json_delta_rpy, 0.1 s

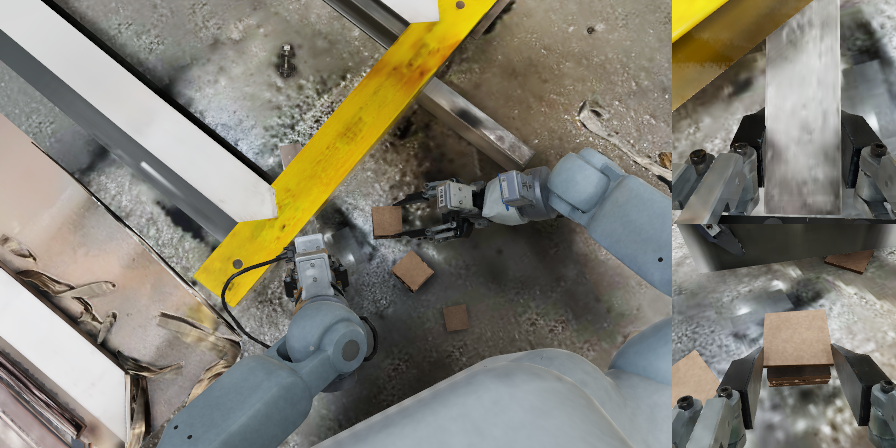R 311 -187 42, 31 76 -57, 92 -38 0, 46. L 313 -35 44, 46 -12 -88, -25 -97 0, 33. Camera 130 13 1331, 17 -8 -98, -44 -90 0

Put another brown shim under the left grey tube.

{"right": {"position": {"x": 1.8, "y": 2.4, "z": -0.3}, "rotation": {"roll": -0.1, "pitch": -0.1, "yaw": 2.7}, "grip": 0.19}, "left": {"grip": 0.00}}
